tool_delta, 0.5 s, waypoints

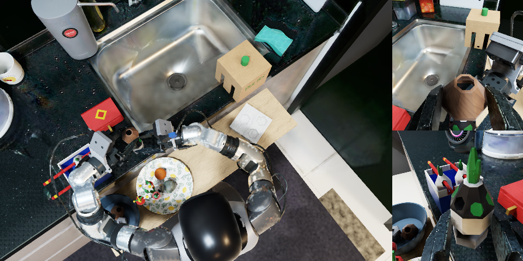R -173 951 262, -98 8 -15, -15 1 99, 38. L -180 856 261, 59 27 76, 79 -1 -61, 43. Camera 1070, 0 95 30, 100 0 0

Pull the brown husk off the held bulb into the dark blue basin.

R500500500500500500462 L468508458504500497457
